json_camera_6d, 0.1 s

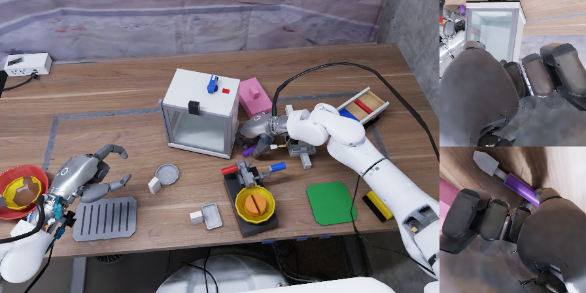R 87 15 1023, -6 58 81, 54 70 -47, 13, tips -28 -146 245, -28 -168 247, -8 -135 152, 11 -139 143, 32 -146 135. L -228 49 804, 72 -5 69, -21 -96 16, 37, tips -23 144 241, -22 188 241, 0 141 147, 18 145 139, 35 150 128. Camera 885, 0 -54 -84
{"right": {"position": [0.087, 0.015, 1.023], "rotation": [0.842, -0.405, 0.358, 0.537, 0.703, -0.467], "gripper": 0.013, "thumb": [-0.028, -0.146, 0.245], "index": [-0.028, -0.168, 0.247], "middle": [-0.008, -0.135, 0.152], "ring": [0.011, -0.139, 0.143], "little": [0.032, -0.146, 0.135]}, "left": {"position": [-0.228, 0.049, 0.804], "rotation": [-0.661, 0.262, 0.703, -0.215, -0.964, 0.157], "gripper": 0.037, "thumb": [-0.023, 0.144, 0.241], "index": [-0.022, 0.188, 0.241], "middle": [0.000, 0.141, 0.147], "ring": [0.018, 0.145, 0.139], "little": [0.035, 0.150, 0.128]}}

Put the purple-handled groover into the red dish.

{"right": {"position": [0.090, -0.004, 0.987], "rotation": [0.840, -0.372, 0.395, 0.531, 0.715, -0.455], "gripper": 0.000, "thumb": [-0.028, -0.146, 0.245], "index": [-0.028, -0.168, 0.247], "middle": [-0.009, -0.135, 0.152], "ring": [0.011, -0.139, 0.143], "little": [0.032, -0.146, 0.135]}, "left": {"position": [-0.228, 0.049, 0.804], "rotation": [-0.660, 0.261, 0.704, -0.213, -0.964, 0.158], "gripper": 0.040, "thumb": [-0.023, 0.144, 0.241], "index": [-0.022, 0.187, 0.241], "middle": [0.000, 0.141, 0.147], "ring": [0.018, 0.145, 0.139], "little": [0.035, 0.150, 0.128]}}
